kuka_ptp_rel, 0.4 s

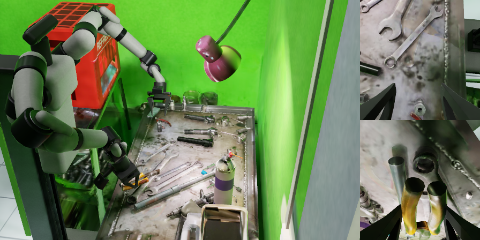R joints -68 60 -96 -126 -99 -35 -25, 285 -94 99, 25 22 -94, -68 73 -1, 48. L joints -42 93 -69 -97 26 -27 -54, 297 341 121, 4 -60 -80, -100 -8 1, 53. Camera 628 -1183 1077, -13 83 -54, 99 15 0

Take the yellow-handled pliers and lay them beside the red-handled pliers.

R: PTP_REL {A1 0.75, A2 -20.13, A3 5.04, A4 5.03, A5 6.85, A6 -6.69, A7 -6.43}
R: GRIP(4.2)
L: PTP_REL {A1 -4.20, A2 -8.45, A3 3.15, A4 -4.10, A5 -5.79, A6 2.56, A7 -9.55}
L: GRIP(54.8)
